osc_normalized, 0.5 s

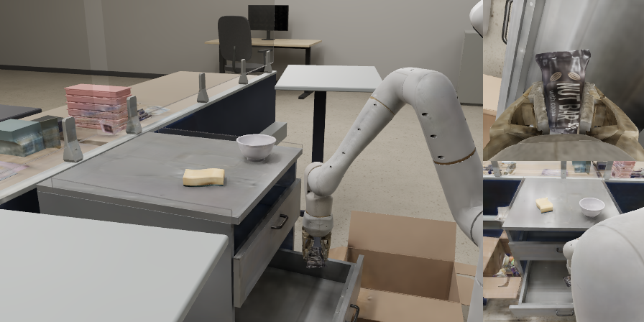R 522 -108 -279, 1 1 -100, 96 29 2, 48. Camera 293 1282 520, 31 -90 -32, -95 -32 -1

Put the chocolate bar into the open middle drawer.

[0.003, -0.099, -0.436, 0.000, 0.000, 0.000, 0.93]
